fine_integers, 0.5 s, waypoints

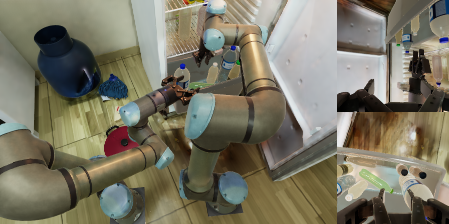R 603 -214 466, 7 4 -100, -37 93 1, 45. L 392 -111 568, 57 -80 -21, 81 58 0, 87. Camera -127 22 1187, 53 -3 -85, -10 -99 -2
60282,-21433,46636,-5756,30137,354,4468,39228,-11071,56842,8414,16314,-6794,8661

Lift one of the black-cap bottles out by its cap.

57744,-17509,30977,-5480,30179,341,4519,39242,-11043,56838,8408,16317,-6788,8715
